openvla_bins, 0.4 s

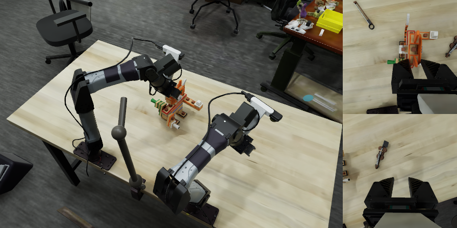R 258 112 1003, 37 28 89, 67 58 -46, 45. L -3 -94 1180, 30 23 93, 79 48 -38, 39. Camera 1064, 0 -63 -78

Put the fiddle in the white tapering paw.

128 128 128 128 128 128 125 128 127 128 128 128 128 107
